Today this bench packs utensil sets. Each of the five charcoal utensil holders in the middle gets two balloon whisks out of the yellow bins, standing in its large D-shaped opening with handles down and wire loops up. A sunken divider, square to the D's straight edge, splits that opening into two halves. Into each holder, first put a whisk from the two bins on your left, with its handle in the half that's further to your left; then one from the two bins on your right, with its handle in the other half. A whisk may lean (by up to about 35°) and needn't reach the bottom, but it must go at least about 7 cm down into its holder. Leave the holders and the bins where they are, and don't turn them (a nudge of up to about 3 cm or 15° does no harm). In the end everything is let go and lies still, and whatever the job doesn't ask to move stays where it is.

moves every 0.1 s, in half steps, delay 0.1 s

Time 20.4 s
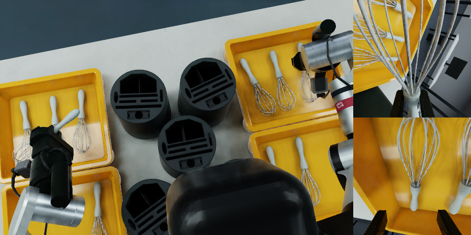C576 R610756357518594528402521494064e606686276 L428722304478557579462420546014e422692192

L609396621538584602490e456466593
L621404595541582607490e459458585
L621422564539576606490e465452577
L616446539537570604490e471450568
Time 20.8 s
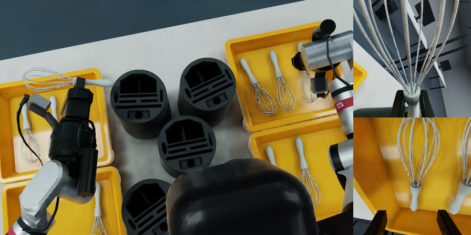C576 R610756357518594528402521494064e606686276 L451701327505521598553417516014e413684210

L601468517535562595490e476448556
L581488503529552584490e480452545
L558500496524542570490e485458534
L538506496518530551490e489468524
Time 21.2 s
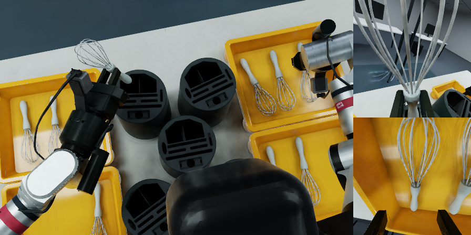C576 R610756357518594528402521494064e606686276 L472695330539512591590477464014e408674222

L519508496510516529490e495482513
L507504497504506511490e497492504
hold
hold
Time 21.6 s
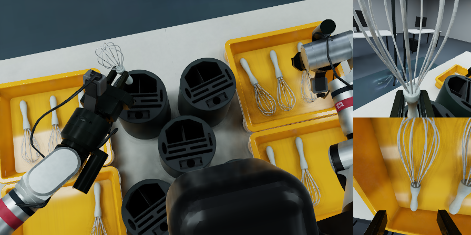C576 R610756357518594528402521494064e606686276 L474696330544513589590490457014e407671224

hold
hold
R500508500500502500478 L502510500
R500514498500502500478 L504520503
R499518496498500500488 L504528501
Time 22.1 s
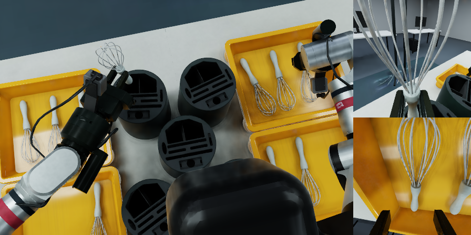C576 R610757357519594528402521495043e606686276 L475698330544513589590491457014e408673224

R501520496 L502528498
R500520498 L502528498
R500518500 L504528499
R500518502 L504528499
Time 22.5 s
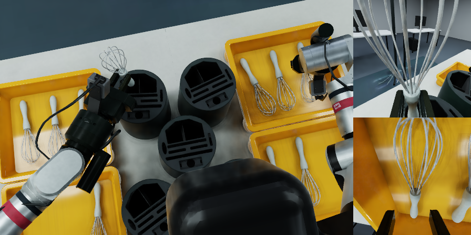C576 R611761356519594527402521494042e604686276 L475703330544513589590491457014e410678223

R500518502 L504528499
R500520500 L502528500
R500520502 L502528500
R500518502 L502528498
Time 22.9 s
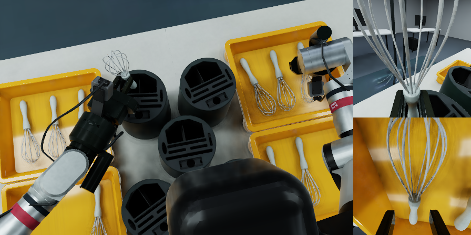C576 R611764356519594527402521495042e603687277 L476708330544513589590491457014e413683221

R500518502 L502528498
R500518502500500500494 L502520498498500500514
R500518502500500500494 L500512500498500500506
R500514502500500500487 L500508500
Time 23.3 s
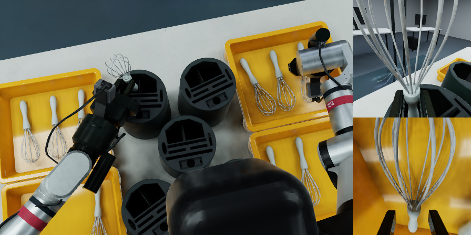C576 R611768357519594527402521495038e600686278 L476712330544514589590491456019e416687220

R500512502500500500489 L502506500
R498508502500500500488 L502508498
R498506500500500500493 L500506498
R498504500500498500477 L500504498500500498540
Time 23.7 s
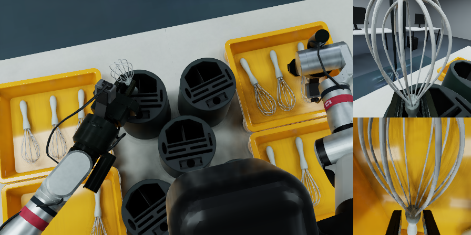C576 R611770357519594528402521495022e599686280 L477713330545514588590491456020e417688219

R500502500498498500479 L500502498500500498540
R498502500498500500487 L500504498498498498530
R498502500500500500487 L500502500498498500511
R498502498500500500487
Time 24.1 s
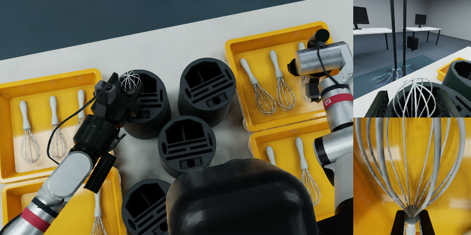C576 R612770358519594527402521494014e598685280 L476714330544514589590490457062e417689219

Le503504496
Le505508495
hold
R498490500 L501490494
